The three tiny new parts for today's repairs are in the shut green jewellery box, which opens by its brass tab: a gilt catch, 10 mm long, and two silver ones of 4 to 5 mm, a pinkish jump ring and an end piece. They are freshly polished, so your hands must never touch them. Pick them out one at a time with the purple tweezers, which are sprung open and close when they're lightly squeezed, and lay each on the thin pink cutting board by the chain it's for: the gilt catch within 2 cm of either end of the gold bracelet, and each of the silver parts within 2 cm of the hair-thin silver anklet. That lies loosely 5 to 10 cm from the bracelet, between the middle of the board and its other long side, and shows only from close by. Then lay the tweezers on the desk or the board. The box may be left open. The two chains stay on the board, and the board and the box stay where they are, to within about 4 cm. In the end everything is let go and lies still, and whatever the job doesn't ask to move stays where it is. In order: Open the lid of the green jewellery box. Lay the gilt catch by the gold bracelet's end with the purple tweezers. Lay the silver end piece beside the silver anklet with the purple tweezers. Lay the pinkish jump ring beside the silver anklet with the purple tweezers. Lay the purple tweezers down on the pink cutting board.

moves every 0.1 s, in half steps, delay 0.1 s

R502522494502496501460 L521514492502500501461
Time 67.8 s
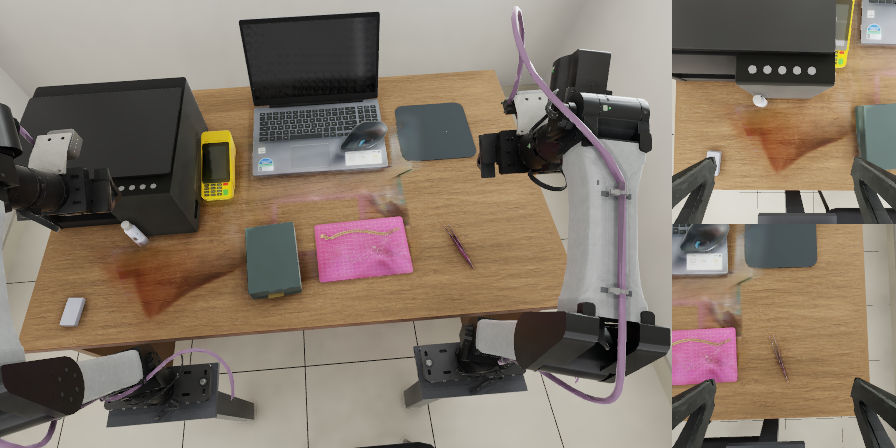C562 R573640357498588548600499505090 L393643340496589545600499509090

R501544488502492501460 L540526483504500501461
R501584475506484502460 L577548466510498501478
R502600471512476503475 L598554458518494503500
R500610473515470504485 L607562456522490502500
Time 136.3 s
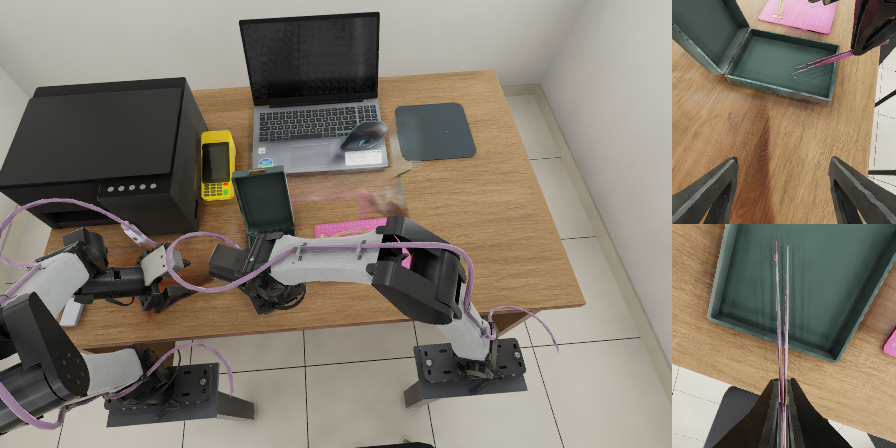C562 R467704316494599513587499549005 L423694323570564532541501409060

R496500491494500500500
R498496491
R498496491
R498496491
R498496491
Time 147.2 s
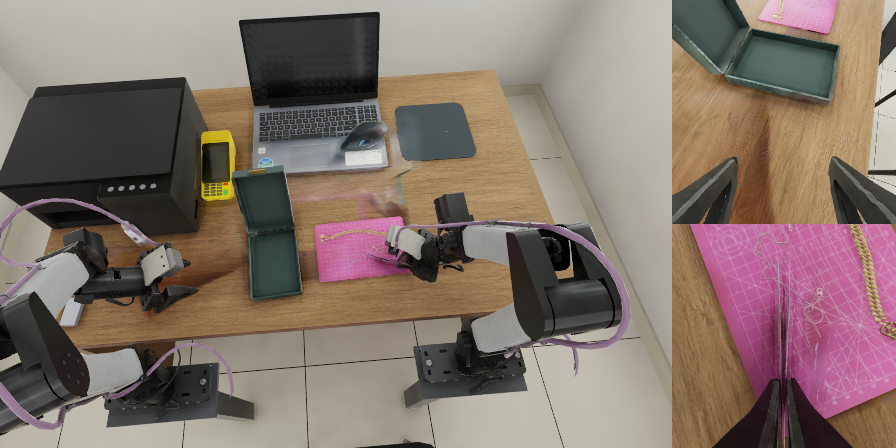C562 R533713339446583514529502596005 L423694323570564532541501409060

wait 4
R498490506504500501500
R497482510508500500500
R497466518516500503500
R497452526524500503500
R497452530514500502500
R499458531502500501500
R501486540490500499500
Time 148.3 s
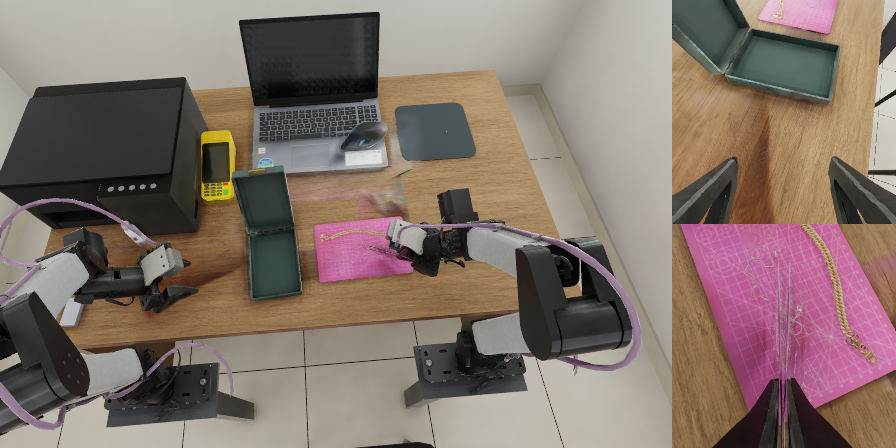C562 R533707343445581522529494596005 L423694323570564532541501409060

R502514542480500496500
R503532524480498498500
R502528509488498499500
R501518498
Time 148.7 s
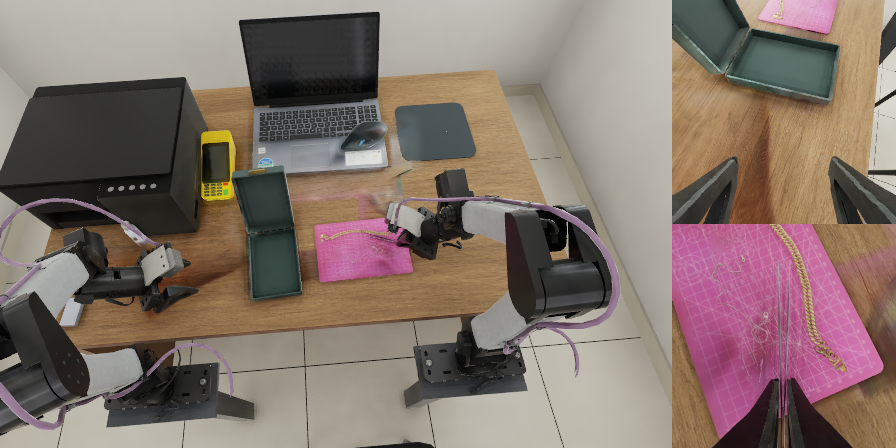C562 R534708350446583516529501596005 L423694323570564532541501409060

R496514499
R497516497
R497518497
R497516495
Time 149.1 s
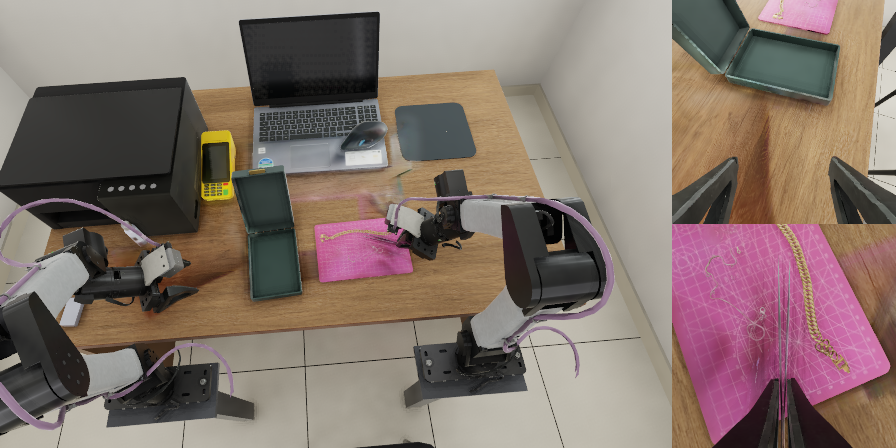C562 R534710351447583515529501596005 L423694323570564532541501409060

R498516491
R497514489
R497512489
R497510489
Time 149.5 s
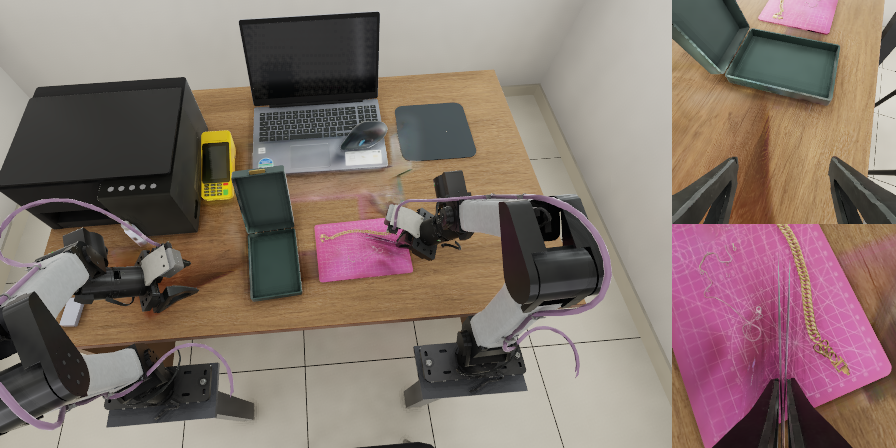C562 R534711351447583516529501596005 L423694323570564532541501409060

R497508489
R497508489
R498508487
R499508489
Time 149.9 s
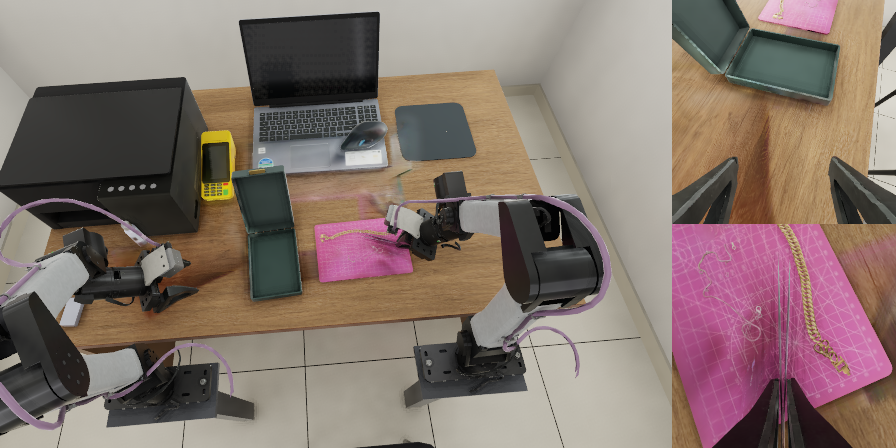C562 R534712351447583515529501596005 L423694323570564532541501409060

R500504494
hold
hold
hold
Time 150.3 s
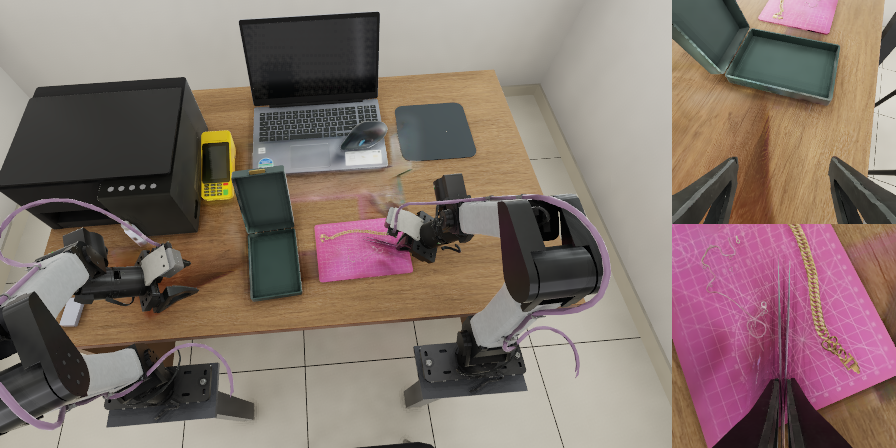C562 R534713350447583515529502596005 L423694323570564532541501409060

R498498499499500502516
R498500499499500502516
R498500499500500500509
hold
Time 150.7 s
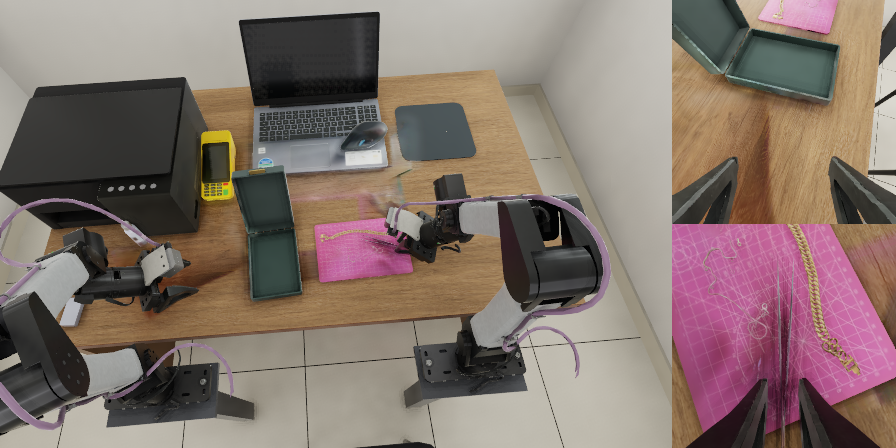C562 R534712350446583515529502596020 L423694323570564532541501409060

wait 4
R501492504502500501500
R502482509506500500500
R499466516514500502500
R498452522520500502500
R499444516516500503500
R502446507508500500500
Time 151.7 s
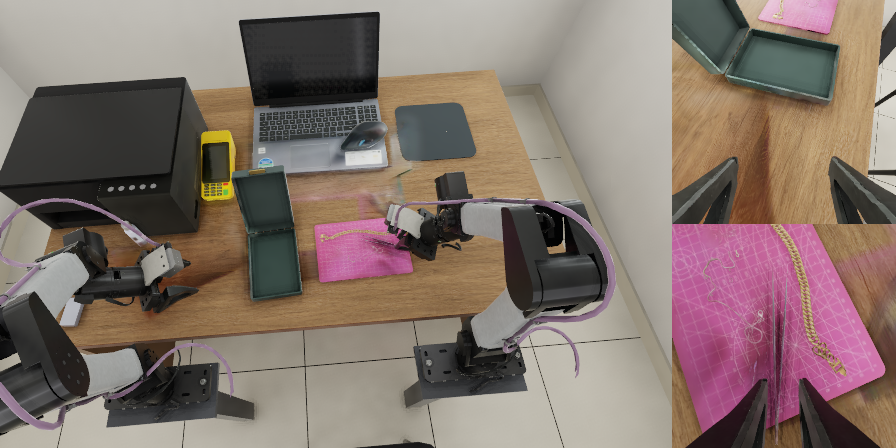C562 R533709352445582519529497596020 L423694323570564532541501409060

R508438494496500499500
R511424491492500500500
R512416493492500500500
R514422487490500499500
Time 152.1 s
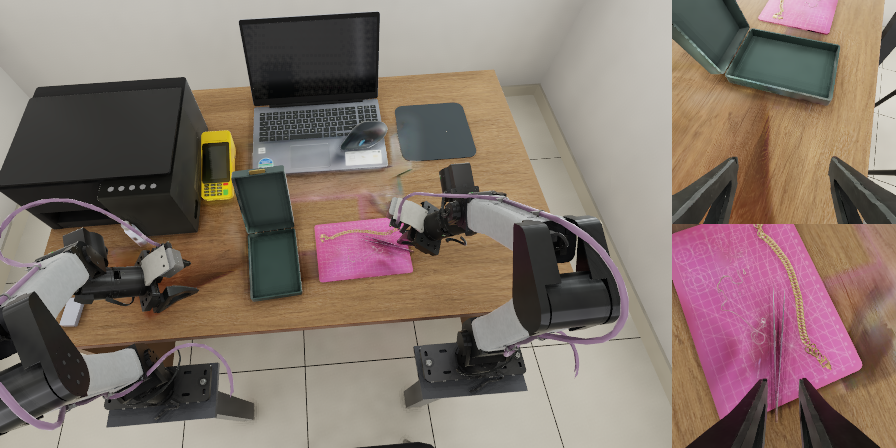C562 R534701352446582519529497596020 L423694323570564532541501409060

R509444482488498499500
R508458479490498499500
R504472485494498500500
R502476492
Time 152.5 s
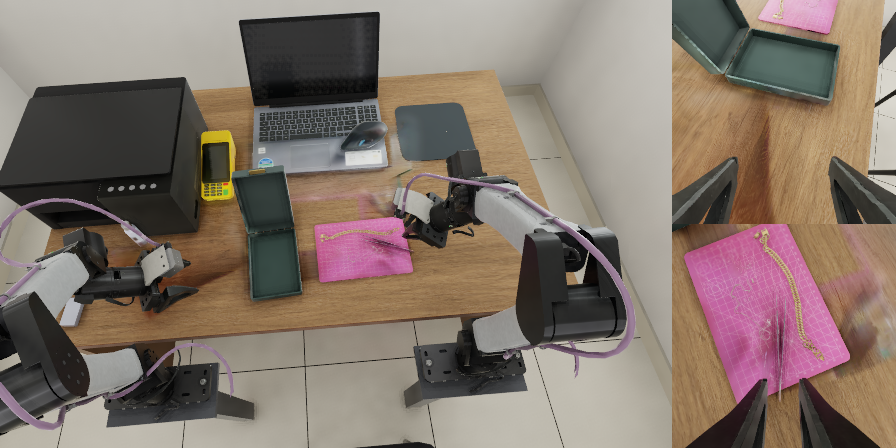C562 R536694350446583515529502596020 L423694323570564532541501409060

R500476500
R500476506
R500476508506500502500
R499474510506500502500
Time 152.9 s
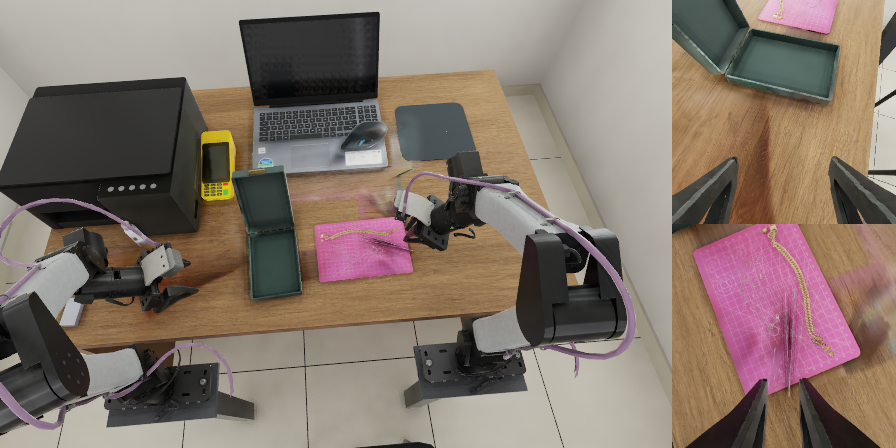C562 R536694348447584512529504596020 L423694323570564532541501409060

R499478510506500502500
R498486506
hold
hold
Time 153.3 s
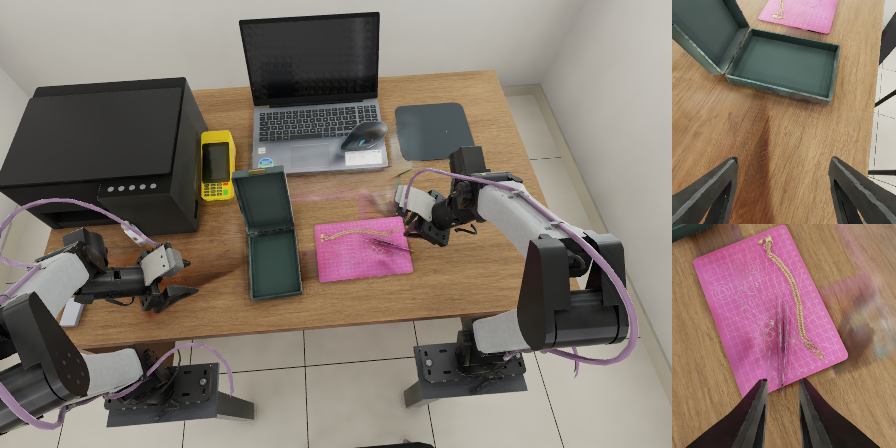C562 R536691350446583515529502596020 L423694323570564532541501409060

hold
hold
hold
hold
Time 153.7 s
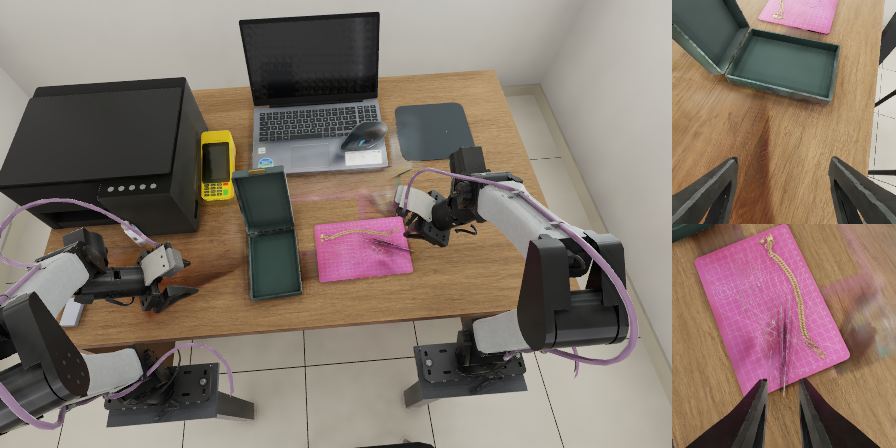C562 R536691350446583514529502596020 L423694323570564532541501409060

hold
hold
hold
hold
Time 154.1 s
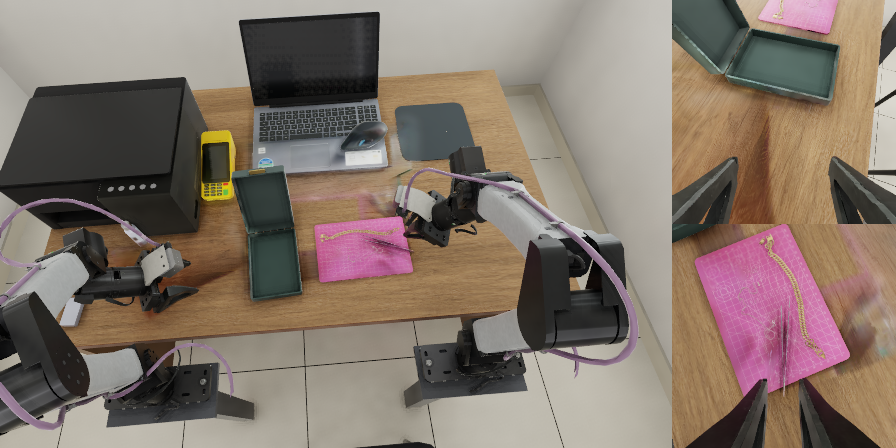C562 R536691350446583514529502596020 L423694323570564532541501409060

hold
hold
hold
hold
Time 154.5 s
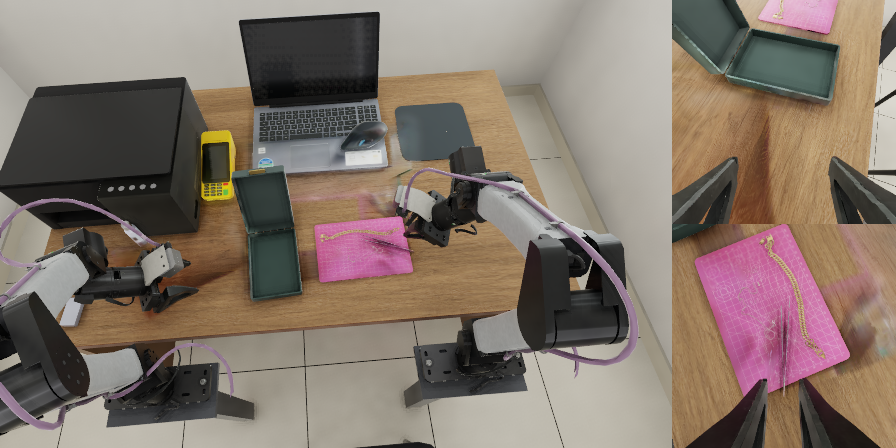C562 R536691350446583514529502596020 L423694323570564532541501409060

hold
hold
hold
hold
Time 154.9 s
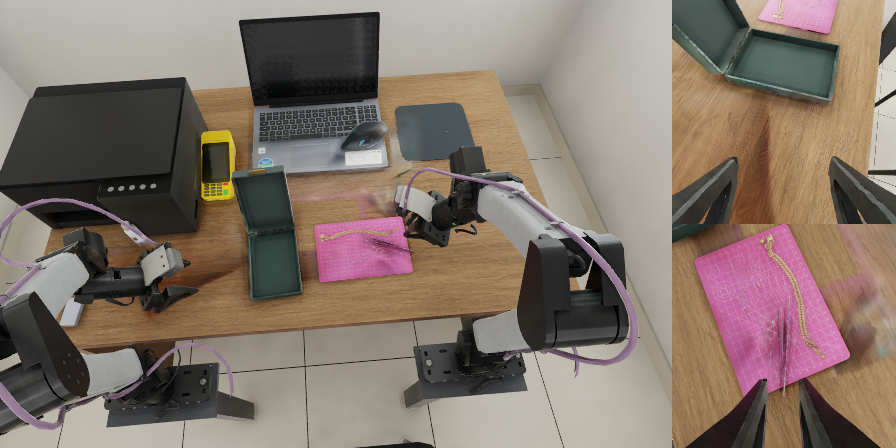C562 R536691350446583514529502596020 L423694323570564532541501409060

done
